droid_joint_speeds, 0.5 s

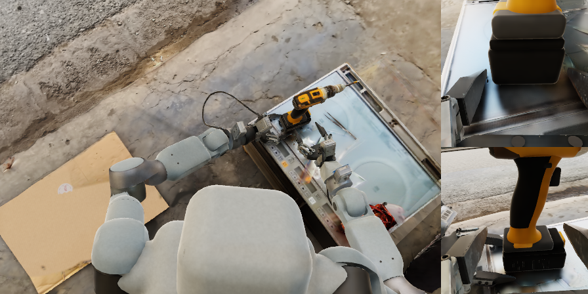R joints -81 45 16 99 37 11 -8, 496 -238 308, 89 41 -20, 41 -91 -2, 77. L joints 24 -76 49 -52 -42 -16 16, 547 -186 198, 42 -86 -29, -90 -44 -1, 79. Camera -5 30 1480, 33 1 -94, 8 -100 1

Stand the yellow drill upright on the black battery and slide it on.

[0.00, 0.00, 0.00, 0.00, 0.00, 0.00, 0.00, 0.23, 0.00, 0.01, 0.00, -0.01, 0.00, 0.01, 0.00, 0.15]
